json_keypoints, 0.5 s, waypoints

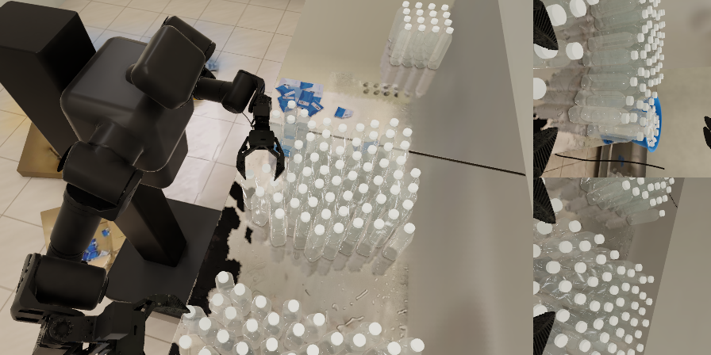R 267 -444 382, 75 29 -59, 39 -92 3, 95. L 263 24 238, 20 -91 -37, -98 -21 0, 86. Camera 431 -526 1148, -14 53 -84, 97 26 0
{"right": {"points": [176.8, -479.1, 453.6, 244.6, -391.2, 380.4, 288.9, -496.8, 384.2]}, "left": {"points": [238.8, 133.0, 282.3, 211.0, 12.9, 237.7, 314.3, 35.3, 238.1]}}

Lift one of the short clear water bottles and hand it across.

{"left": {"points": [230.9, 55.8, 284.3, 191.4, -62.1, 242.6, 296.7, -49.8, 242.7]}}
